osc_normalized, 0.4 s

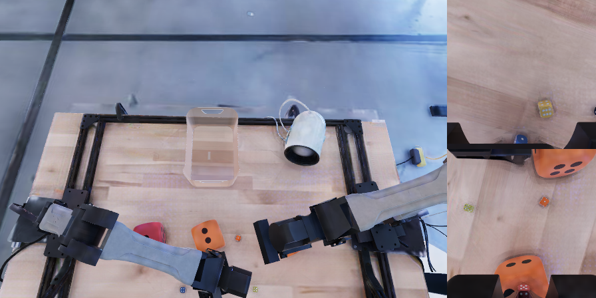R -68 -182 104, -7 30 -95, 98 22 0, 11. L -120 37 13, -9 -3 -100, -27 96 0, 44. Camera -144 5 884, 40 -2 -91, -2 -100 1

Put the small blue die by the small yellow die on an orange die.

[0.001, -0.003, 0.000, 0.000, 0.000, 0.000, 0.39, 0.000, -0.002, -0.001, 0.000, 0.000, 0.000, 0.87]
